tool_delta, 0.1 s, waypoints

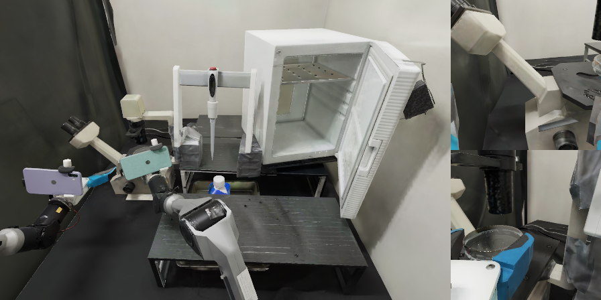R -317 531 753, -42 2 91, 91 -2 42, 92. L -485 531 678, 1 4 100, 100 7 -2, 116. Camera 599, 0 56 83, 100 0 0

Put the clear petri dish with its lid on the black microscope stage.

R490502534497500500494 L500500500500500500500
